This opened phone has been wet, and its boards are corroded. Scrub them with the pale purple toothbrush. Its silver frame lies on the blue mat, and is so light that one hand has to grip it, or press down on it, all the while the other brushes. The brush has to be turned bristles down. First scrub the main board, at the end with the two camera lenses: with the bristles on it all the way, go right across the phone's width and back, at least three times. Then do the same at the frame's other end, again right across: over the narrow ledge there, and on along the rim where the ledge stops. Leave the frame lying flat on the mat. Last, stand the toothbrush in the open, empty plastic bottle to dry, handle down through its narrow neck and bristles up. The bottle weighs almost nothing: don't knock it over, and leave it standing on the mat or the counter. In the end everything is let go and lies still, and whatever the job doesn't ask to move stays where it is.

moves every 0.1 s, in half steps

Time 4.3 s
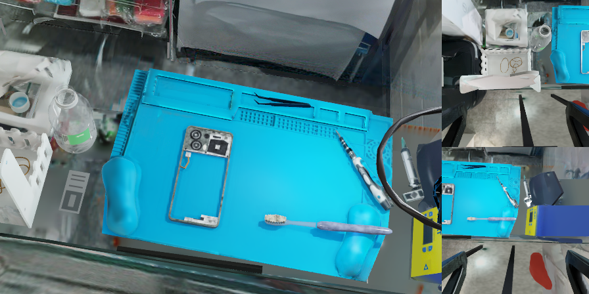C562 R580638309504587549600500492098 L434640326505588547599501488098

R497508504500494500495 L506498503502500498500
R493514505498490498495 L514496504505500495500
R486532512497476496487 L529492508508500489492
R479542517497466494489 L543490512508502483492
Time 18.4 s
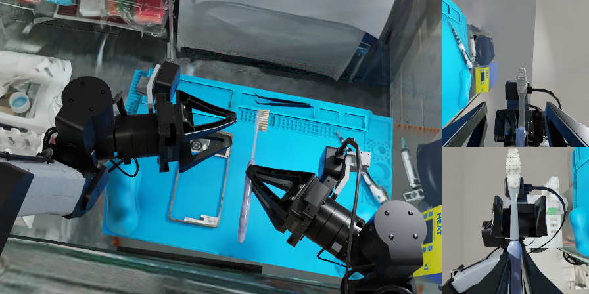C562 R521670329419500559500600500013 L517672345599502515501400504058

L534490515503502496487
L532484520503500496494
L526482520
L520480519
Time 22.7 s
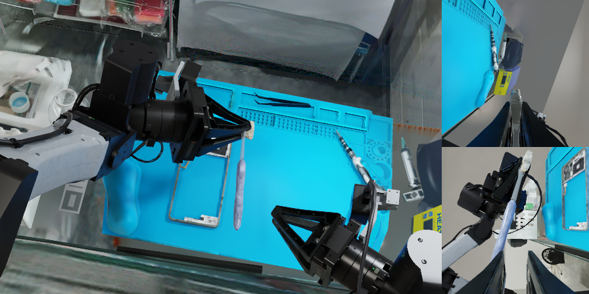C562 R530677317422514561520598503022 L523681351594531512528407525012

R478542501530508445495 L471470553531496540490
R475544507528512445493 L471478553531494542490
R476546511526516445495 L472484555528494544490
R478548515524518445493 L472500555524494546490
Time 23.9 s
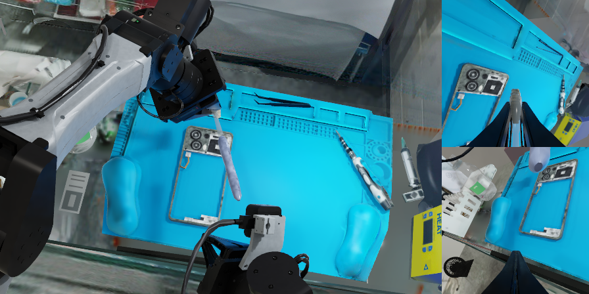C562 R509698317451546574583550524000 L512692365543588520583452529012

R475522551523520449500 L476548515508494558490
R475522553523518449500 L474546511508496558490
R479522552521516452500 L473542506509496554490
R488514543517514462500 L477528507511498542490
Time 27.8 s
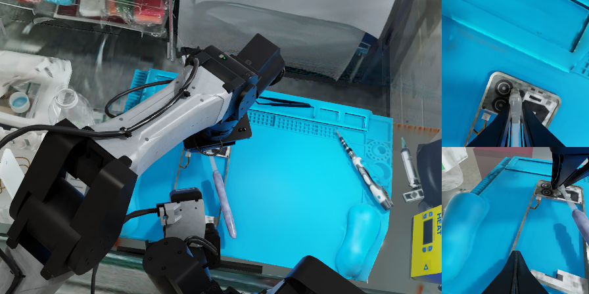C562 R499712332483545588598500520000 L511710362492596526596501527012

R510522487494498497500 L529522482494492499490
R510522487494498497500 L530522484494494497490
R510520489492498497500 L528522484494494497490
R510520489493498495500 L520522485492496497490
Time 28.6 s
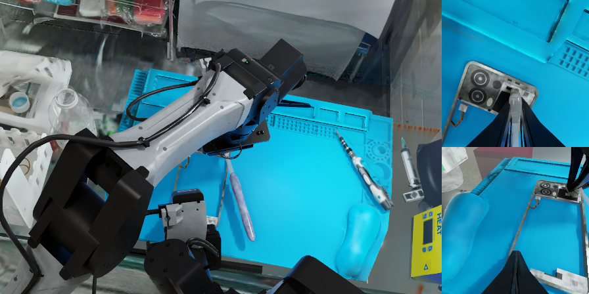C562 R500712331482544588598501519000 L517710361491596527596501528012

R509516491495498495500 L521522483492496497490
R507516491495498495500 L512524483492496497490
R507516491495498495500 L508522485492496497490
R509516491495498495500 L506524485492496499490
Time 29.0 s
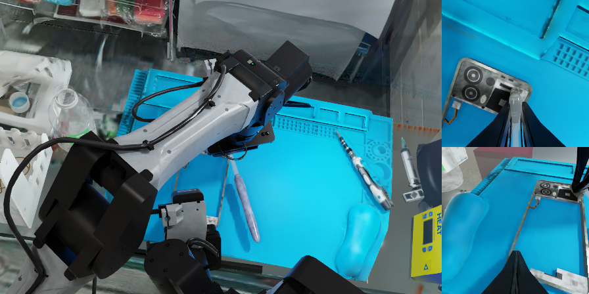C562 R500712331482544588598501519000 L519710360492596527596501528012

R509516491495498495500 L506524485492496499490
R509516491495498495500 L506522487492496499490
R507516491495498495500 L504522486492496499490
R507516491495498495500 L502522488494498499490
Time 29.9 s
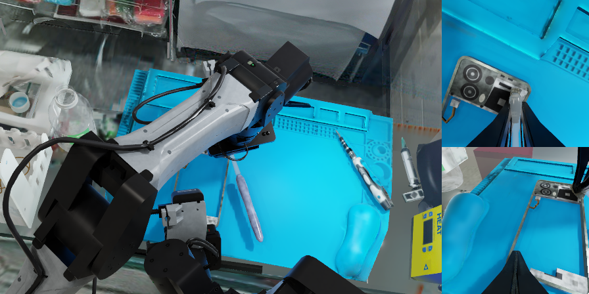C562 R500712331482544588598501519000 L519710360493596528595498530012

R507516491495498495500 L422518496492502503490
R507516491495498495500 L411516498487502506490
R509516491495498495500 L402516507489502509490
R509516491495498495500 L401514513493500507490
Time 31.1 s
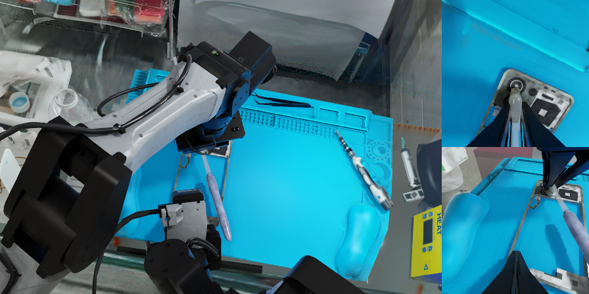C562 R500712331482544588598501519000 L508710360491597522596502529012

R507518491495498495500 L564500490
R509518491495498495500 L562502492
R509518491495498495500 L557506494
R509518491495498495500 L506510501
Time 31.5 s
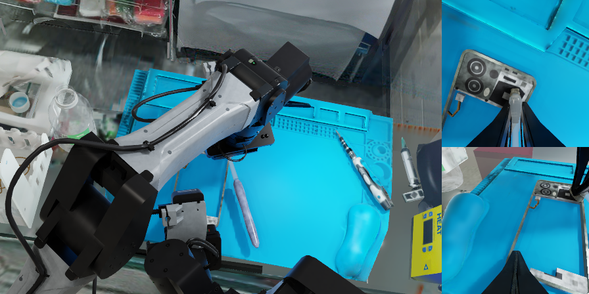C562 R500712331482544588598501519000 L519710358491597523596502528012

R507518491495498495500 L457508506
R507518491495498495500 L447506503
R509518491495498495500 L433504503
R509518491495498495500 L418502511495500505490
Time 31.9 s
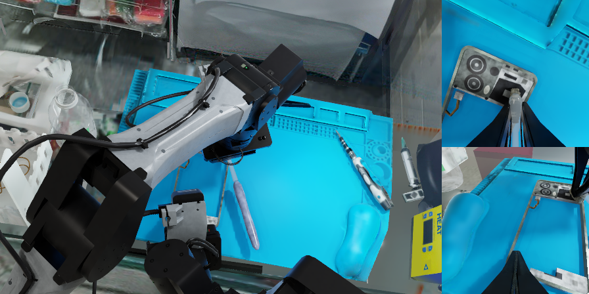C562 R500712331482544588598501519000 L517710358495597524596498529012

R509518491495498495500 L403502517497500508490
R507518491495498495500 L396504522497500508490
R509520491495498493500 L398508523499500508490
R509518491495498493500 L400506521499500508490
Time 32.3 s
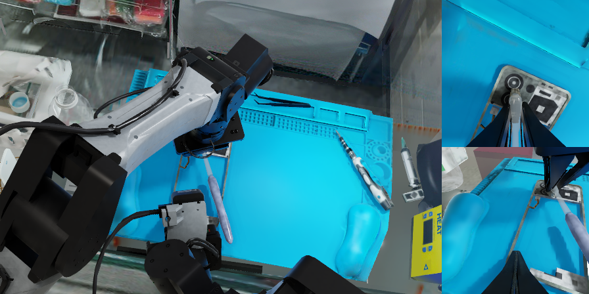C562 R500712331482544588598501519000 L509710360496597524596497529012

R509518491495498495500 L450504509497500510490
R509518491495498495500 L498508502497500510490
R509520491495498493500 L514504502499500508490
R507520491495498493500 L526506500
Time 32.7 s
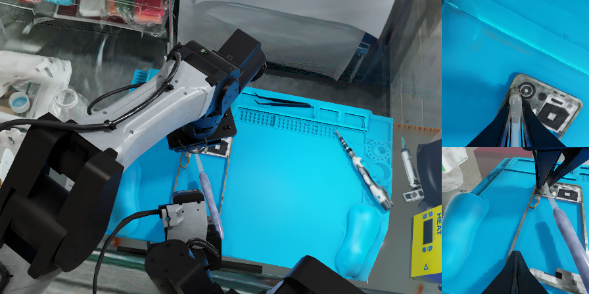C562 R500712331482544588598501519000 L505710361492597522596501530012

R507520491493498493500 L543502494
R509520491493500493500 L556504487
R507516493495500495500 L564504486
R507516493495498495500 L560504486
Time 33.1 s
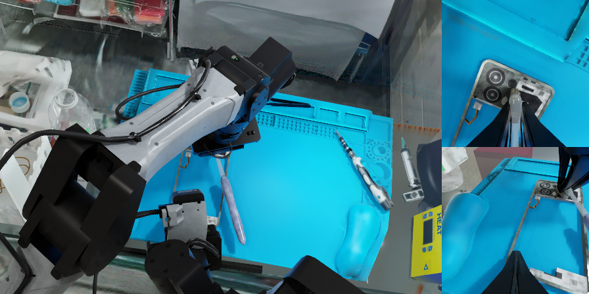C562 R500712331482544588598501519000 L515710359491597523596502529012

R507516493495498495500 L558504490
R507516493495498495500 L508504497
R507516493495498495500 L459506507
R507516493495498495500 L447508505
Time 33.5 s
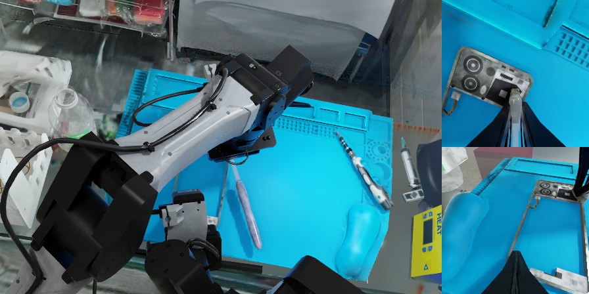C562 R500712331482544588598501519000 L519710358492596525596500529012

R507518493495498495500 L433506505
R507516493495498495500 L418506511495500505490
R507516491495498495500 L403506517497500508490
R507516491495498495500 L394506522497500508490
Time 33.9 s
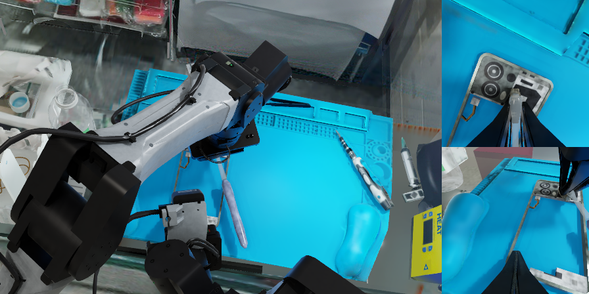C562 R500712331482544588598501519000 L513710359495597524596497529012

R507516493495498495500 L396510522497500508490
R507516493495498495500 L398508521497500508490
R507516493495498495500 L435500517499500508490
R507516491495498495500 L475500505497500510490
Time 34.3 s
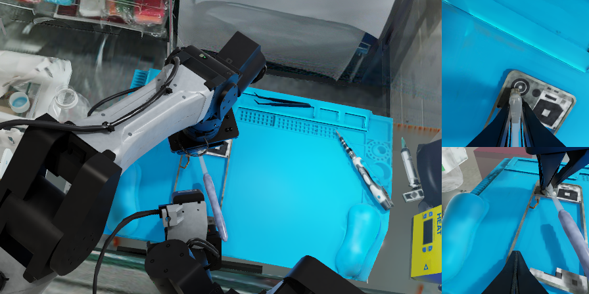C562 R500712331482544588598501519000 L507710360496597524596497529012

R507516491495498495500 L497502504499500510490
R507516493495498495500 L520502503503500506490
R507516493495498495500 L539502497
R507516493495498495500 L556504491
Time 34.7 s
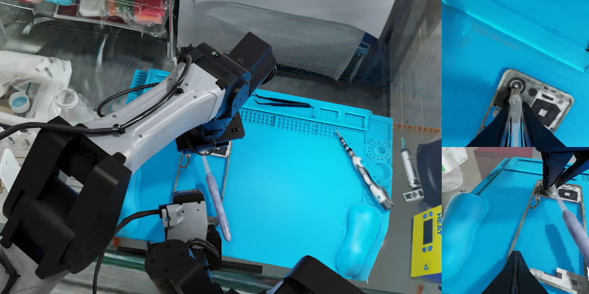C562 R500712331482544588598501519000 L509710360492597523596501529012

R507516493495498495500 L562504488
R507516493495498495500 L560504488
R507516491495498495500 L558504488
R507516491495498495500 L506504497
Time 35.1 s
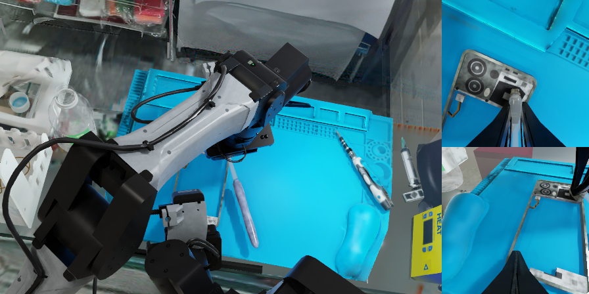C562 R500712331482544588598501519000 L518710358491597524596502528012

R507516493495498495500 L459504507
R507516493495498495500 L447502505
R507516493495498495500 L433500505494498503490
R507516493495498495500 L420500511495500505490
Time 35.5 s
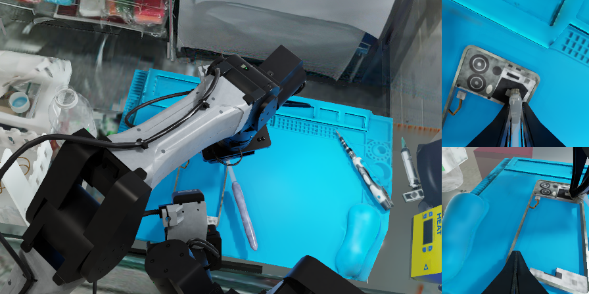C562 R500712331482544588598501519000 L517710357494597524596498529012

R507516491495498495500 L407498518497500506490
R507516491495498495500 L402498521497498506490
R507516493495498495500 L417502519497500506490
R507516493495498495500 L427500516499500506490
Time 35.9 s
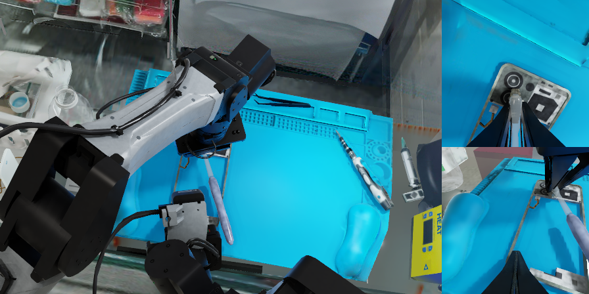C562 R500712331482544588598501519000 L509710359495597523596498530012

R507516493495498495500 L425496520501500506490
R507516491495498495500 L423496514499502508490
R507516491495498495500 L430490513499500508490
R507516493495498495500 L433486515501498508490
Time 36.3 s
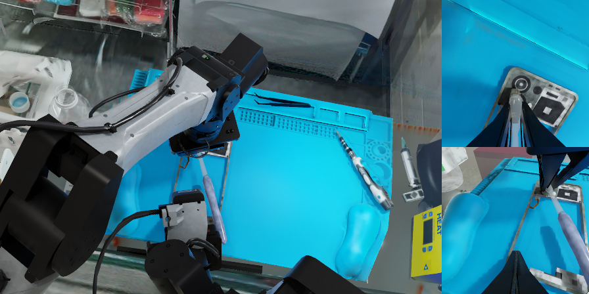C562 R500712331482544588598501519000 L506710360495597523596498529012

R507516493495498495500 L447488507499500508490
R507516493495498495500 L467488506501500506490
R507516493495498495500 L480488501501500506490
R507516491495498495500 L484490502501500506490
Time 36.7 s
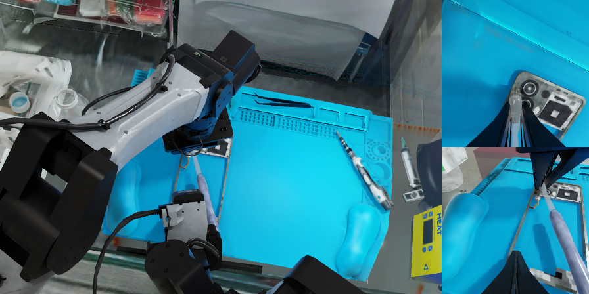C562 R500712331482544588598501519000 L504710360495597522596499529012

R507516493495498495500 L484490502501500506490
R507516493495498495500 L481490504503498504490
R507516493495498495500 L481490506
R507516491495498495500 L481492508503498504490
R507516491495498495500 L500500500500500500490
R507516493495498495500
R507518493495498495500
R507516493495498495500
R507516491495498495500
R507516491495498495500
R507516493495498495500
R507516493495498495500
R507516493495498495500
R507516493495498495500
R507516491495498495500
R507516491495498495500
R507516493495498495500 L525506497502498502490
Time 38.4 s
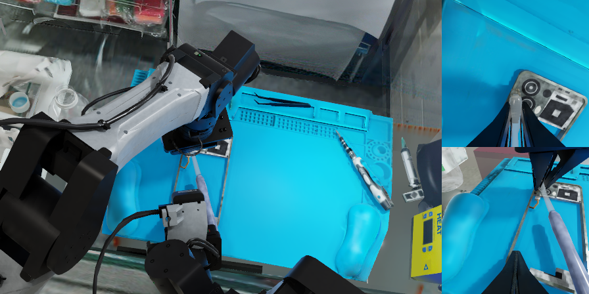C562 R500712331482544588598501519000 L504710360494597522596499529012

R507518493495498495500 L551514497501498506490
R507516493495498495500 L567514497
R507516493495498495500 L571518495
R507516491495498495500 L564518492
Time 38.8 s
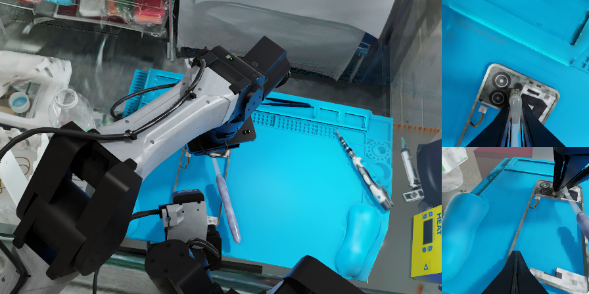C562 R500712331482544588598501519000 L512710360491597524596502529012

R507516491495498495500 L559520494
R507518491495498495500 L560518490
R507516493495498495500 L562516488
R507516493495498495500 L517516494
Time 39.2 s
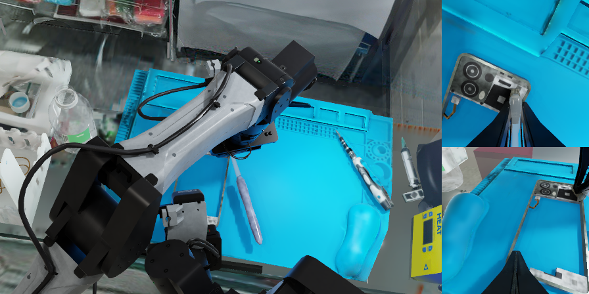C562 R500712331482544588598501519000 L520710360489596524595503530012

R507516493495498495500 L471520504
R507516491495498495500 L449520505
R507516491495498495500 L430516507492500499490
R507516493495498495500 L410516510491500505490
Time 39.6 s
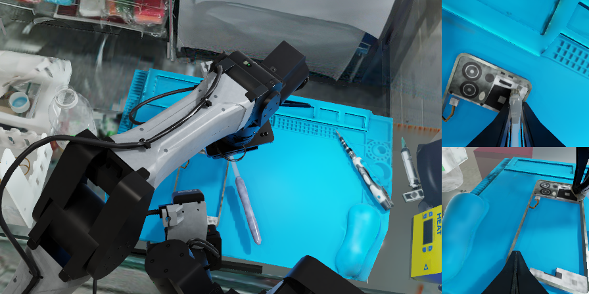C562 R500712331482544588598501519000 L519710360495596526596497529012

R507516493495498495500 L395514516493500507490
R507516493495498495500 L392518520495500507490
R507516493495498495500 L397516518495502507490
R507516493495498495500 L399514515495502507490
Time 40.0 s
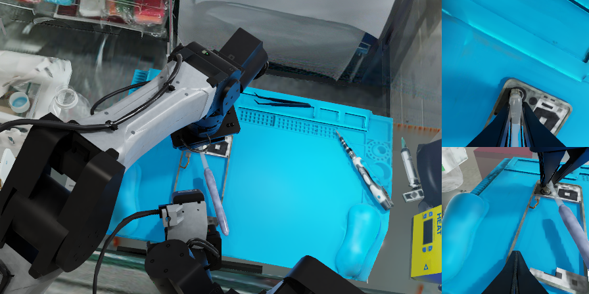C562 R500712331482544588598501519000 L506710363494597525595497531012

R507516493495498495500 L453512502495502507490
R507516491495498495500 L484512500495502505490
R507516491495498495500 L503512490495504505490
R507516493495498495500 L530512488495502505490
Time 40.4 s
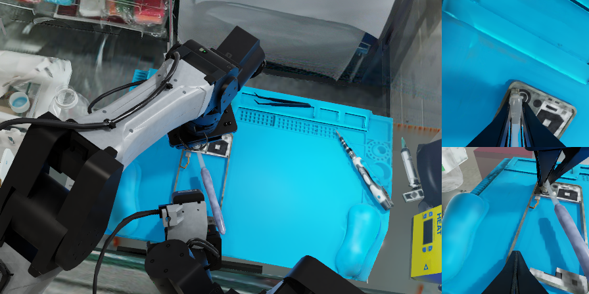C562 R500712331482544588598501519000 L506710363493597524595499531012

R507516493495498495500 L550512487
R507516493495498495500 L573512482
R507516493495498495500 L586510477
R507516491495498495500 L584514477
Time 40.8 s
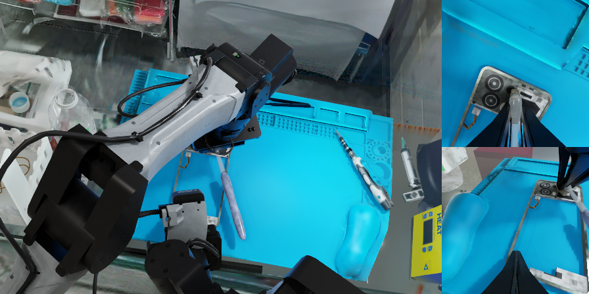C562 R500712331482544588598501519000 L515710361490596524596503530012

R507516491495498495500 L579516480
R507516493495498495500 L525516493
R507516493495498495500 L473520504
R507516493495498495500 L449520505
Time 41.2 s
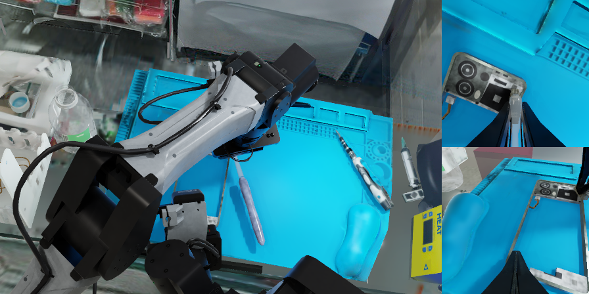C562 R500712331482544588598501519000 L521710360492596526595500530012

R507516491495498495500 L430518507492500499490
R507516491495498495500 L410518510491500505490
R507516493495498495500 L395516516493500507490
R507516493495498495500 L393516518493502507490
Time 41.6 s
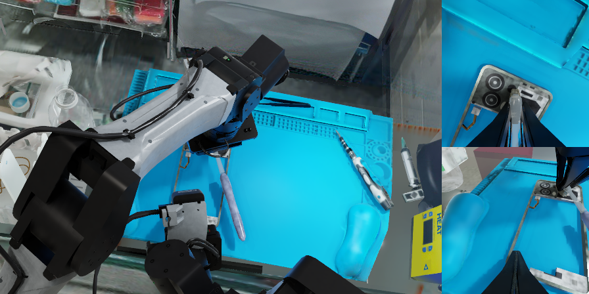C562 R500712331482544588598501519000 L512710361495597525595497531012

R507516493495498495500 L395514518493502507490
R507516493495498495500 L388508523495502507490
R507516491495498495500 L430508507495504507490
R507516491495498495500 L490508499497502508490
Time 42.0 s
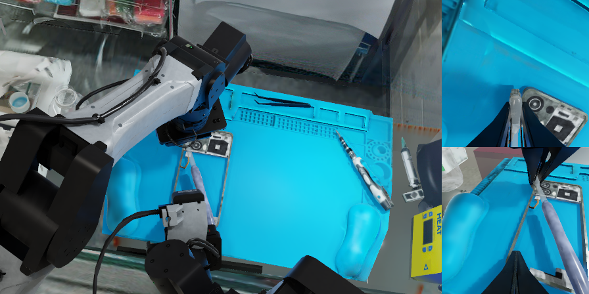C562 R500712331482544588598501519000 L501710364494597523595498532012

R507516493495498495500 L532510486497504506490
R507516493495498495500 L556508485
R507516493495498495500 L573508482
R507516491495498495500 L584506479
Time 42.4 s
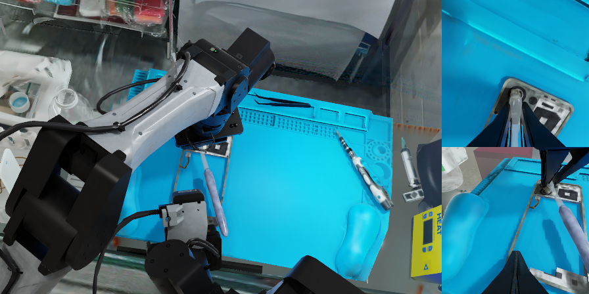C562 R500712331482544588598501519000 L507710363491597524596502530012

R507516493495498495500 L586506479
R507516493495498495500 L583510481
R507516493495498495500 L579506482
R507516491495498495500 L525506493
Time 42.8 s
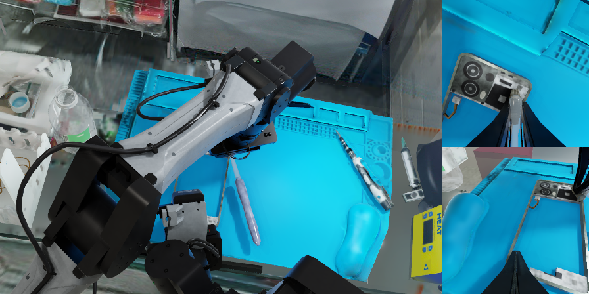C562 R500712331482544588598501519000 L519710360490597524596503529012

R507516491495498495500 L475510507
R507518493495498495500 L449508507
R507516493495498495500 L430506509
R507516493495498495500 L411508514494500503490
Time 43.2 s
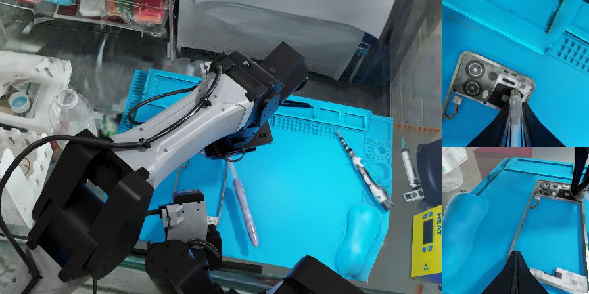C562 R500712331482544588598501519000 L517710359494597525596498529012

R507516491495498495500 L401504519495500505490
R507516491495498495500 L396504520495500505490
R507516493495498495500 L400508521497502506490
R507516493495498495500 L405506519497502506490
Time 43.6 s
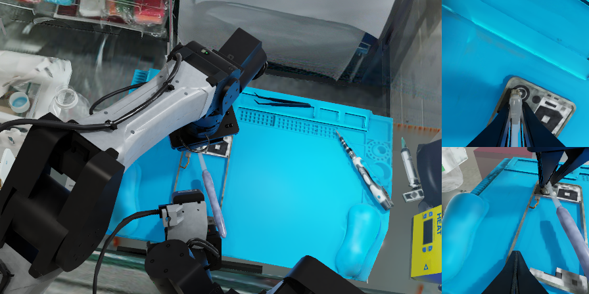C562 R500712331482544588598501519000 L505710362494597524595498531012

R507516493495498495500 L457508506497502506490
R507516493495498495500 L509506493497502506490
R507516493495498495500 L536506489499504506490
R507516491495498495500 L554506489
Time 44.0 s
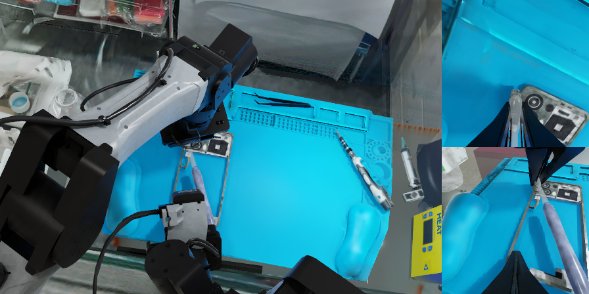C562 R500712331482544588598501519000 L503710363491597523595502530012

R507516491495498495500 L573508484
R507516493495498495500 L581508481
R507516493495498495500 L577510484
R507516493495498495500 L558510488
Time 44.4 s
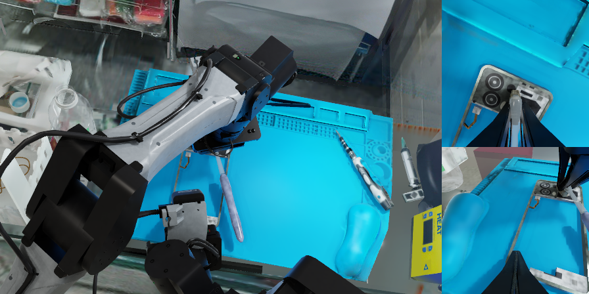C562 R500712331482544588598501519000 L513710361490596524596503529012

R507516491495498495500 L548514490499496496490
R507516491495498495500 L542512489
R507516493495498495500 L542512488
R507516493495498495500 L542514486
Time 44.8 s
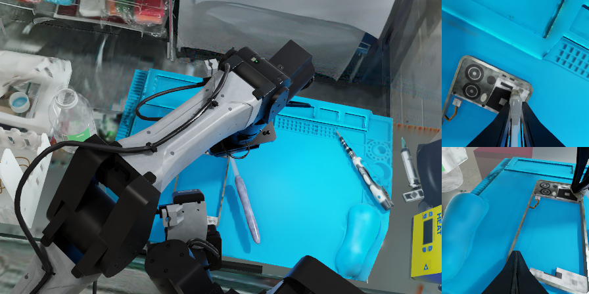C562 R500712331482544588598501519000 L520710360490596525595503530012

R507516493495498495500 L536512487
R507516491495498495500 L519510492
R507516491495498495500 L506508497
R507516493495498495500 L498508500
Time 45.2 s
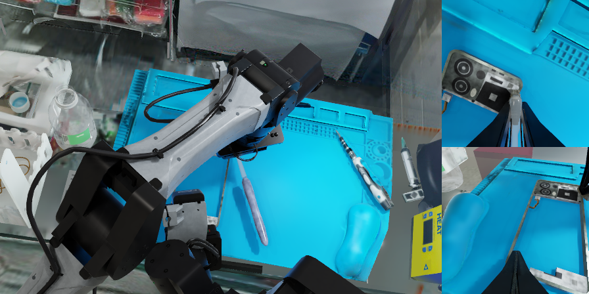C562 R500712331482544588598501519000 L522710360490596525595502531012

R507516493495498495500 L494510501
R507516493495498495500 L492512501
R507516493495498495500 L494512497494502497490
R507516491495498495500 L497510496494502497490
R507516491495498495500 L497508496494502497490
